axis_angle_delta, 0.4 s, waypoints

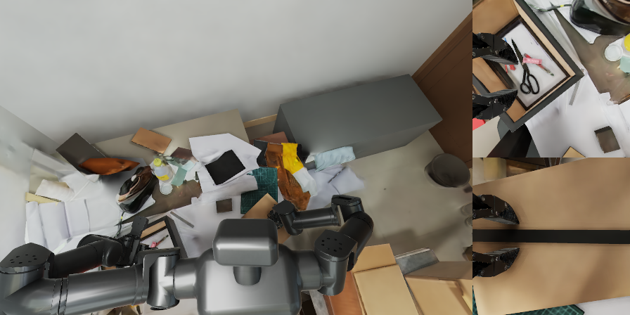R 225 -190 21, 0 0 -100, 89 46 0, 43. L 112 419 257, 8 -3 -100, -29 -96 0, 46. Camera 28 21 1394, 41 -2 -91, -6 -100 -1

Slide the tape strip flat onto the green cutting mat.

right position: 0.0 0.0 0.0; rotation: 0.56 0.44 -0.70 0.2; gripper: 3.9
left gripper: 4.6
